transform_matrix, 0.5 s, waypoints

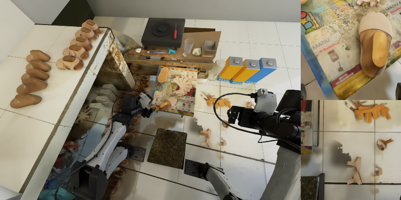R 276 -272 556, 46 0 -89, 0 -100 0, 98. L 306 147 374, 61 -44 -65, -55 -83 5, 80. Camera 92 21 1036, 34 18 -92, 22 -97 -11
right matrix: 0.886 0.001 0.464 0.276 0.000 -1.000 0.002 -0.272 0.464 -0.002 -0.886 0.556; gripper: 0.098
left matrix: 0.564 -0.554 0.612 0.306 -0.335 -0.831 -0.444 0.147 0.755 0.045 -0.655 0.374; gripper: 0.080

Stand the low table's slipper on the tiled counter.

left matrix: 0.394 -0.689 0.608 0.330 -0.354 -0.725 -0.591 0.084 0.848 0.018 -0.529 0.310
